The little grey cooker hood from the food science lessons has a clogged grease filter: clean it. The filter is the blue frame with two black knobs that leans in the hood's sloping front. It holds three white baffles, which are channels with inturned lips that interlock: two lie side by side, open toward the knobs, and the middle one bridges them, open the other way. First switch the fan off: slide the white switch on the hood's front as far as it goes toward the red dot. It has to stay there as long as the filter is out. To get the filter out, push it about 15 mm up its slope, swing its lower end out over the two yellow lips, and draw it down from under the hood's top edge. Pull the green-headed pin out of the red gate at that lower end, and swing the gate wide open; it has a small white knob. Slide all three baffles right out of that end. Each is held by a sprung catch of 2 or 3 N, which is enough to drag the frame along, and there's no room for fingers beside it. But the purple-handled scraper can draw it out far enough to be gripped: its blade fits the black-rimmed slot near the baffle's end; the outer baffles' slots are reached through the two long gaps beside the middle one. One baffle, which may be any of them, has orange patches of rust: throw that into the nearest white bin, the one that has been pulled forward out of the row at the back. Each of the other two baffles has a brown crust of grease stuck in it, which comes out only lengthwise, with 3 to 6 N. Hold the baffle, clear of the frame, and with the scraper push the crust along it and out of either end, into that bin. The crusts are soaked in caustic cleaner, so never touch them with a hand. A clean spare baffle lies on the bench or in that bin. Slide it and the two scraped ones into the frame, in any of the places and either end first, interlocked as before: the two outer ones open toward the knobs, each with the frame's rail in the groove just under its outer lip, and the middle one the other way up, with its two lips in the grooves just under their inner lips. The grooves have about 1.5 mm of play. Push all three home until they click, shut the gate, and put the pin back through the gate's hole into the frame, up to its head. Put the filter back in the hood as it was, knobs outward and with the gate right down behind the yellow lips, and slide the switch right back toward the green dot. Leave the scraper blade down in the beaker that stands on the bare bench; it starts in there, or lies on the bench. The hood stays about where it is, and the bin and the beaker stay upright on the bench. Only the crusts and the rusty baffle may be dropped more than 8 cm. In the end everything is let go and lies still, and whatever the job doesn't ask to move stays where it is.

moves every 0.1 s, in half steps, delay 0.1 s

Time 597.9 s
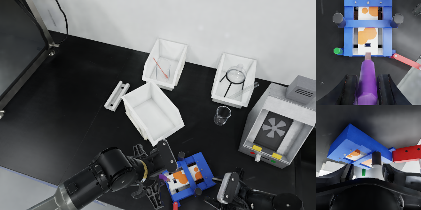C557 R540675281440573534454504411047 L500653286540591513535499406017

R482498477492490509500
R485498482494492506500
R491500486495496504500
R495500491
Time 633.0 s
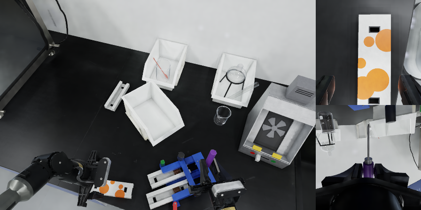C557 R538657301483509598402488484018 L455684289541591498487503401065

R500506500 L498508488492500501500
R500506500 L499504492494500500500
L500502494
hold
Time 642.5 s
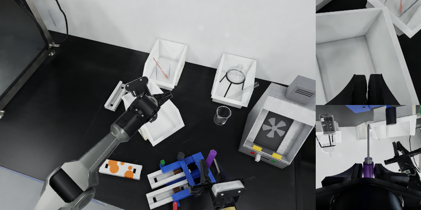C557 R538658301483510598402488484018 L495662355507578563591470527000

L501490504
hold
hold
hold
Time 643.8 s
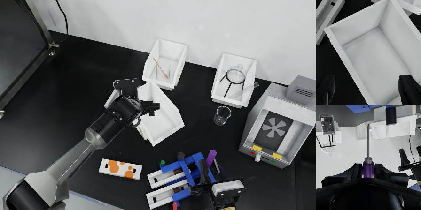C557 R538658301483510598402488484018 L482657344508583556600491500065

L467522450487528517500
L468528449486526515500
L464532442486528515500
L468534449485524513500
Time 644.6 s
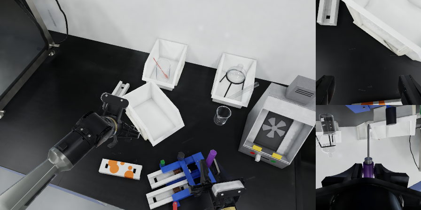C557 R538658301483510598402488484018 L466658324508589546593510464065

L465548434481528513500
L469550439481526513500
L474554441481530513500
L476560441480534515500
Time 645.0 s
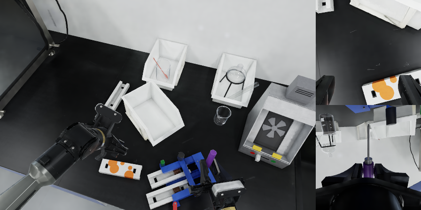C557 R538658301483510598402488484018 L460659316509591541586514451065

L484566444476540516500
L490566451476542516500
L500566462475542515500
L506566466475542515500
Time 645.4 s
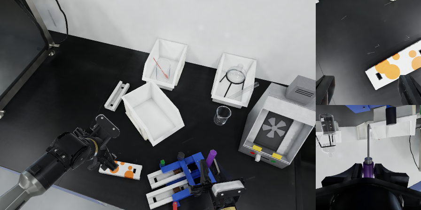C557 R538658301483510598402488484018 L456663309510593535571518432065

L513566475473542513500
L518568477473542513500
L518572477471544514500
L520570477470544512500
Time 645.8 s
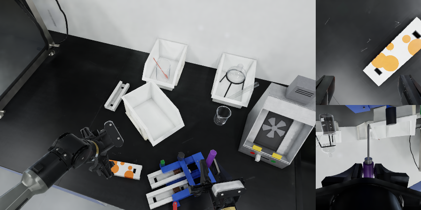C557 R538658301483510598402488484018 L458668308511596527547519414065

L520568477470544510500
L520566477470542510500
L522564476471544508500
L521564474470544506500
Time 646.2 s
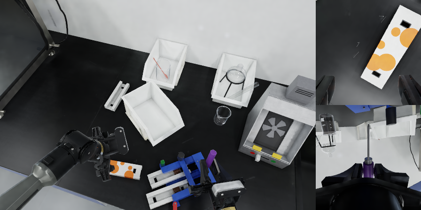C557 R538658301483510598402488484018 L460673308512597519521516404065

L516556473472528505500
L514552472472524503500
L514550472472522503500
L516552472472524503500
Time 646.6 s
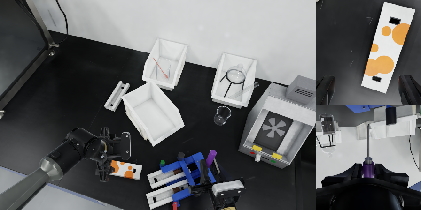C557 R538658301483510598402488484018 L461676308513598514504514401065

L515552470473524501500
L515552468473524501500
L515550468473524501500
L513546468473518501500
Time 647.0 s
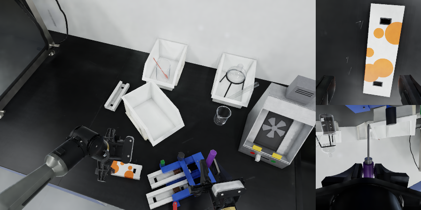C557 R538658301483510598402488484018 L463679307513599509488511401065

L511540471473508501500
L509536470475502500500
L507534470475496500500
L506534468475496500500
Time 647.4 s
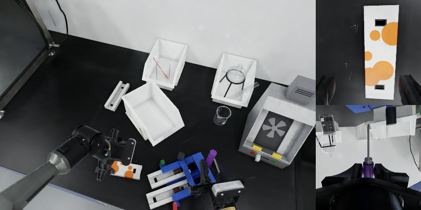C557 R538658301483510598402488484018 L464680307514599507480510403065

L506534468475494500500
L504528475481496500500
L503516482487498500500
L501508491494498500500
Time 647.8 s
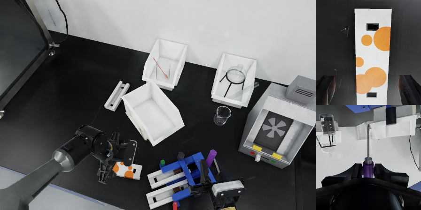C557 R538658301483510598402488484018 L464683305514599499482502402065

L500504494
hold
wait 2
L501520497
L503536497
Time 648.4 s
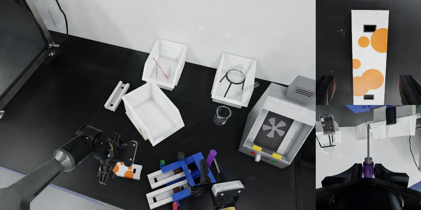C557 R538658301483510598402488484018 L465684304514599497482500402065

L506544498
L508538504
L509532503
L509526503
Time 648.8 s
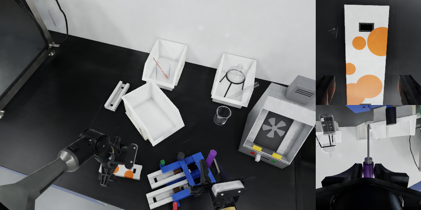C557 R538658301483510598402488484018 L464690303513599496483498401065

L509524501
L509520501
L509520501
L509520501
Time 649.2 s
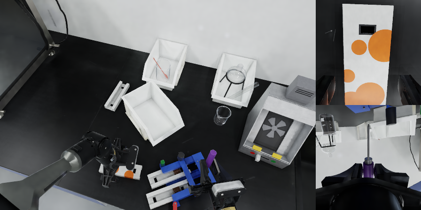C557 R538658301483510598402488484018 L465694303513599496484498401065

L507518502
L506512500
L506506500
L504502501
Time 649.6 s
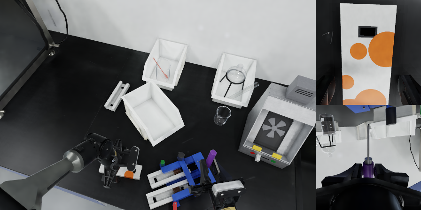C557 R538658301483510598402488484018 L465696303513599496484498401065

L504502501
L504502501
L504500501
hold
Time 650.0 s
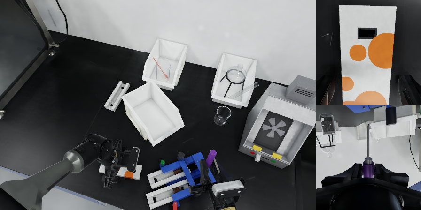C557 R538658301483510598402488484018 L465696303514599496483499401065

hold
hold
hold
L501500502500502500460
L500500500500502500460
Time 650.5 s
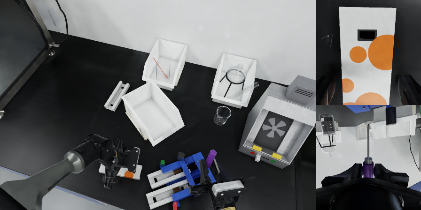C557 R538658301483510598402488484018 L466696303514599497483499402058

L500498500500500500460
L500500500500500500460
L500500500500500500460
L500500500500500500460
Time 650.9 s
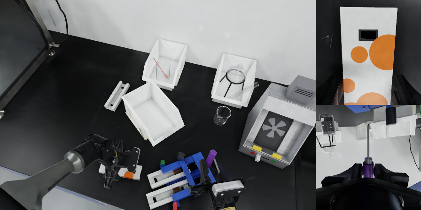C557 R538658301483510598402488484018 L466696303514599497482499402047

L501466502
L501434502
L509412514509510501490
L512404523518522504490
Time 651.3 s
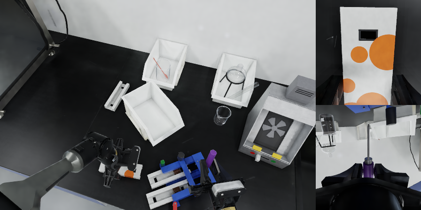C557 R538658301483510598402488484018 L466692304514599497481500402047

L518416534526530508490
L519428538528536510490
L521434539531538511490
L522432541533538510490
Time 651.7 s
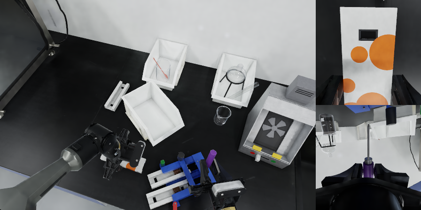C557 R538658301483510598402488484018 L470680309512599507466510406047

L524428540535536511490
L525422542535536511490
L525416542537536511490
L525412542540534512490
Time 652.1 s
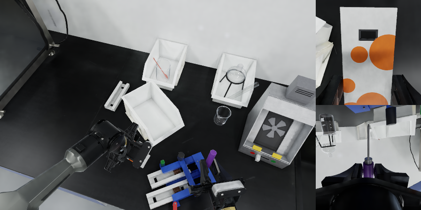C557 R538658301483510598402488484018 L475671314509598519447521418047

L524408540540534512490
L526402540542532513490
L526396540542532513490
L526394540544530513490
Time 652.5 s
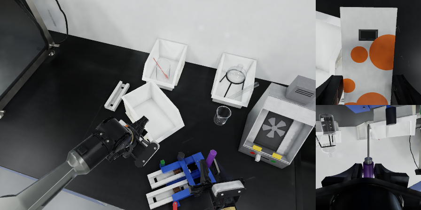C557 R538658301483510598402488484018 L481660319508594534431530434047

L530394551546530512490
L533394563549528513490
L533422582542522511490
L530450591533516510490
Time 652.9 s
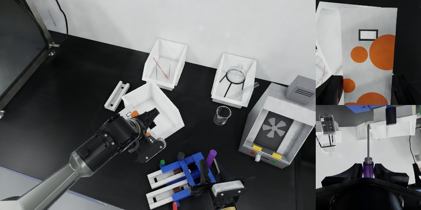C557 R538658301483510598402488484018 L488646326510585551418536455047

L526470590526512508490
L518484593523508507490
L509488596523506505490
L504486594522504503490
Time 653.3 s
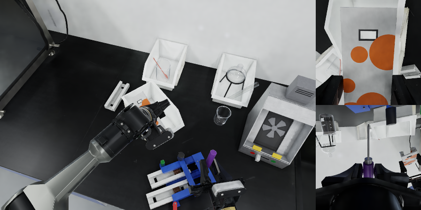C557 R538658301483510598402488484018 L493650338509584554414534462047

L501474571522504501490
L500468563523504499490
L500462557523504499490
L501460559522504497490
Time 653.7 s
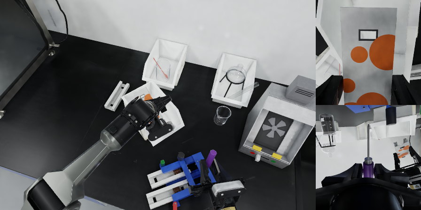C557 R538658301483510598402488484018 L494656346507583555412531464047

L497460554522502497490
L495456548522502497490
L497452541522502495490
L499448540522502495490
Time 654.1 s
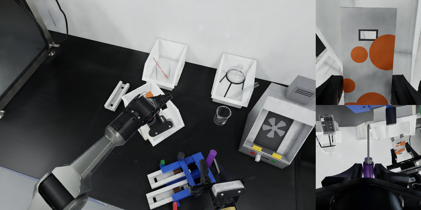C557 R538658301483510598402488484018 L495660350507583555411530466047

L496444539522502495490
L496444539522502495490
L495446535522500495490
L496442531522500495490
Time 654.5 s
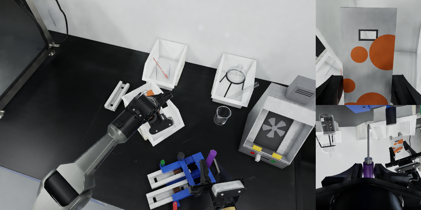C557 R538658301483510598402488484018 L495661353507583556410530467047

L496440525521500493490
L494434525521500493490
L493432523521500493490
L492434521521500493490
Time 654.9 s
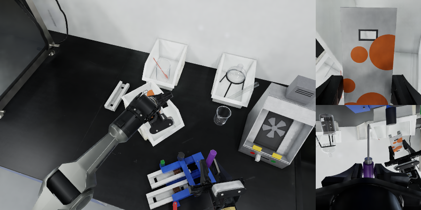C557 R538658301483510598402488484018 L495662354507583556410530467047

L492434521521500493490
L494440519517500494490
L494456513511500496490
L497476505506500498490
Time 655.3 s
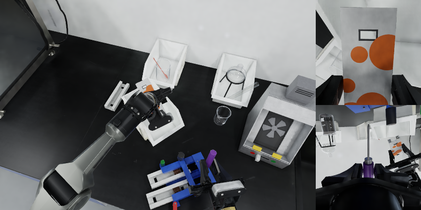C557 R538658301483510598402488484018 L495655357509578562411534469047

L501490502
L502496499
hold
hold
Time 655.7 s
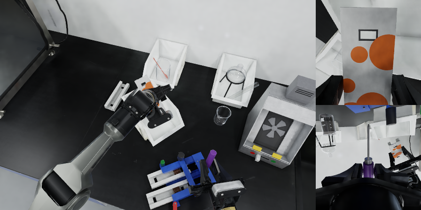C557 R538658301483510598402488484018 L495654357509577563411535470047

hold
L502502499500500500521
L502502499500500500521
L500502500500500500518
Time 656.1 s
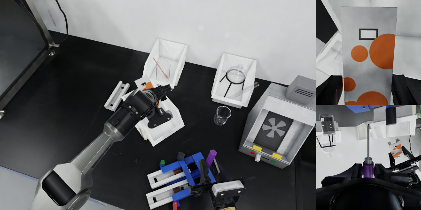C557 R538658301483510598402488484018 L494654357509577563411535470064

hold
hold
hold
hold
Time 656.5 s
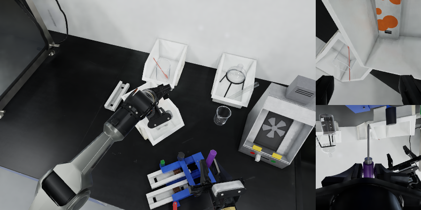C557 R538658301483510598402488484018 L495653357509577563411535470067

L504484473496496495500
L508466449494494489500
L523480429486490477500
L535506421479486469500
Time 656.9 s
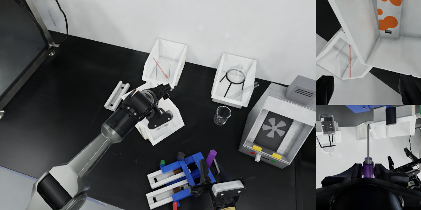C557 R538658301483510598402488484018 L495650353511577563413538468067

L541534421473482465500
L544546424471480463500
L542546423471480463500
L537544422471478463500
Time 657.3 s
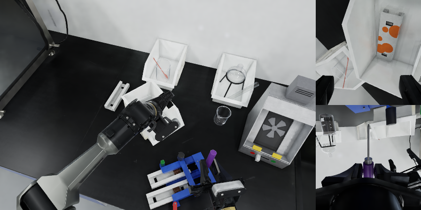C557 R538658301483510598402488484018 L499652341518581556425548455067

L532544420471476463500
L530544420470476466500
L526546420468474466500
L523546418466474469500
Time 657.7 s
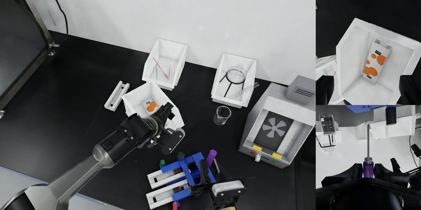C557 R538658301483510598402488484018 L503658328527584547443553438067

L519548418465472470500
L516548417465472470500
L513548418463470472500
L509550419464470474500
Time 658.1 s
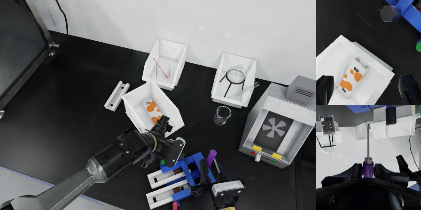C557 R538658301483510598402488484018 L503662317533586540459551424067

L505550420463468477500
L503552419463466477500
L499554420463466478500
L497554421461466479500
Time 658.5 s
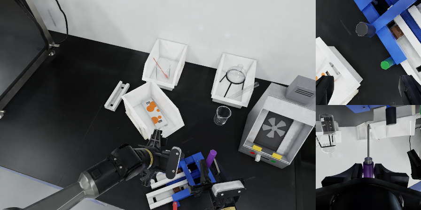C557 R538658301483510598402488484018 L502667303538587532482541411067

L493556422462466481500
L489556423460464482500
L486556425461462484500
L484556425461462485500
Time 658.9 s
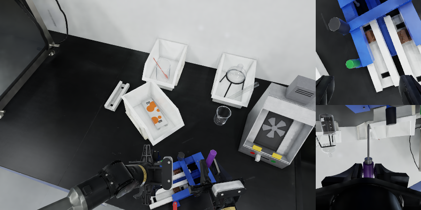C557 R538658301483510598402488484018 L499672293541587527500530404067

L481556430464464487500
L482552439467468490500
L485550448470472493500
L492542465478480497500
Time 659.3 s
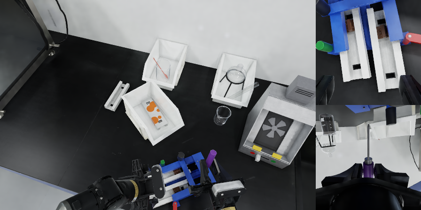C557 R538658301483510598402488484018 L495676283544587523519516403067

L494540470478484499500
L493540473481486500500
L493540473481486500500
L493540473481486500500
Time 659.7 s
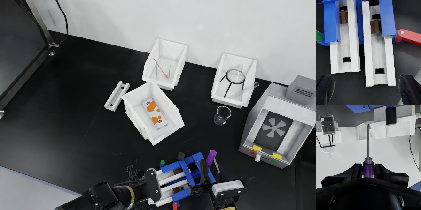C557 R538658301483510598402488484018 L494678279545587521527509404067

L494538475482486502500
L494538475482488502500
L494540475482488502500
L495538478484490503500
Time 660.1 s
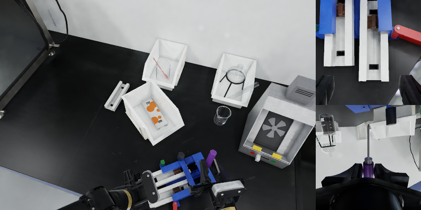C557 R538658301483510598402488484018 L492679277546587520532505405067

L499536484486492503500
L500534487487494504500
L501532489489496506500
L501532489489496506500
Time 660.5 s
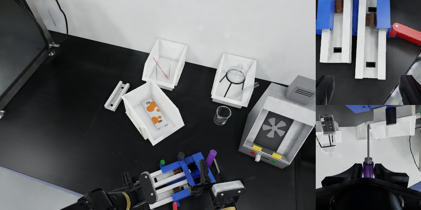C557 R538658301483510598402488484018 L492679276546586520534503406067

L501532489489496506500
L499530490489498506500
L497524492491498505500
L499514496
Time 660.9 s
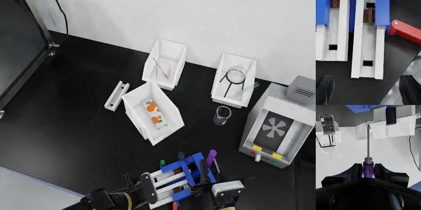C557 R538658301483510598402488484018 L492682275545588517536500407067

L499506498
hold
hold
hold
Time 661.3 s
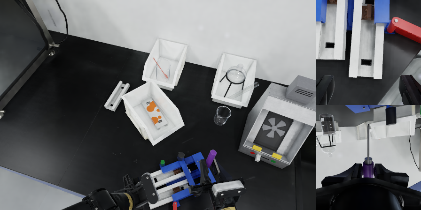C557 R538658301483510598402488484018 L492683274544588516536499407067

R502522499 L504520505500506500500
R501540497499502498490 L509536509502510499500
R503538497 L509534509502508499500
R503534497 L508530512
R501528497 L508524510
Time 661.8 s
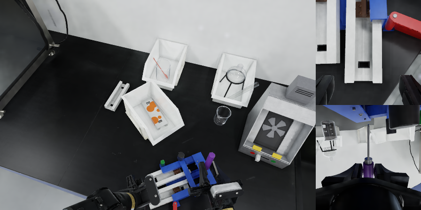C557 R538664300483511598402488484018 L493688274544589514531499405067

R499528498 L506524511
R499520498 L503516509
R499516498 L503512508
R499514498 L503510508
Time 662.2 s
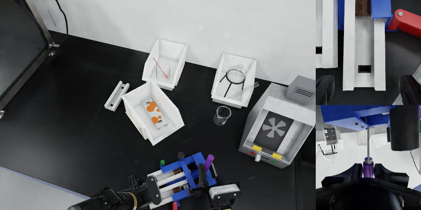C557 R538668300483511598402488484018 L494692275544589514531499405067

R497514499 L502512506
R497512499 L504512505
R497506499506500500490 L504512505
R497498499508500499490 L504510505
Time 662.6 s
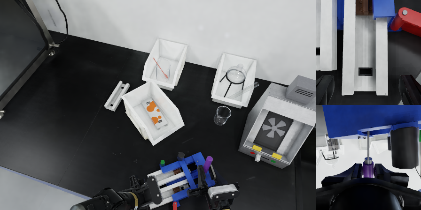C557 R539673300483515597402488485018 L495694276544588514532499405067

R497484499513500500490 L501506504
R497480499513500500490 L499500504
R497480499513500500490
R496480499513500500490 L499498503
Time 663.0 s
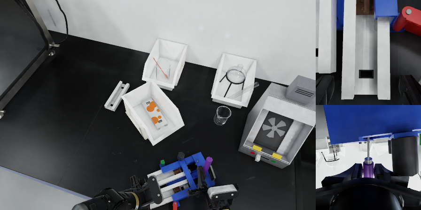C557 R539675300484515597402488485018 L495695276545588514532499405067

R495480497513500500490
R496480499513500500490
R497480499513500500490
R497480499512498498490
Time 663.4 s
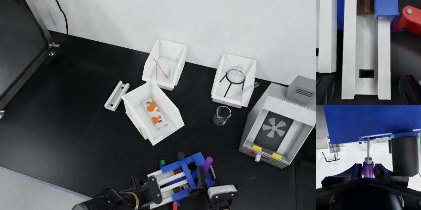C557 R539675300484515598402487486018 L495695276545588514532499405067

R497480499512498498490
R497480499511498501490
R497480499511500501490
R497480499511500501490
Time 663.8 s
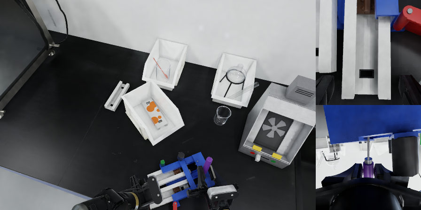C557 R539674300484515598402488486018 L495695276545588514532499405067

R500480500511500501490
R500480500511498501490
R500480500509500501490
R498480501509498503490
R498480501509498503490
R498480501509498503490
R498480501509500503490 L500500500500502500460
